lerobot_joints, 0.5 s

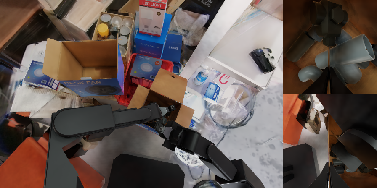R joints -41 21 50 -105 -55 16 75, 389 22 305, 16 61 -78, 96 -26 -1, 2. L joints 79 -19 -113 81 83 4 -58, 466 47 185, 6 -6 -100, -88 -46 -3, 3. Camera 349 86 976, 27 5 -96, 17 -99 0
{"right_j1.pos": -41.3, "right_j2.pos": 21.1, "right_j3.pos": 50.0, "right_j4.pos": -105.0, "right_j5.pos": -55.2, "right_j6.pos": 15.7, "right_j7.pos": 74.8, "right_grip.pos": 2, "left_j1.pos": 79.1, "left_j2.pos": -19.4, "left_j3.pos": -112.7, "left_j4.pos": 81.2, "left_j5.pos": 83.5, "left_j6.pos": 4.4, "left_j7.pos": -58.2, "left_grip.pos": 3}

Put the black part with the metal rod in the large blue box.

{"right_j1.pos": -41.3, "right_j2.pos": 20.9, "right_j3.pos": 50.0, "right_j4.pos": -105.2, "right_j5.pos": -55.1, "right_j6.pos": 15.5, "right_j7.pos": 74.7, "right_grip.pos": 0, "left_j1.pos": 80.7, "left_j2.pos": -19.9, "left_j3.pos": -111.8, "left_j4.pos": 82.4, "left_j5.pos": 85.1, "left_j6.pos": 4.3, "left_j7.pos": -59.9, "left_grip.pos": 1}
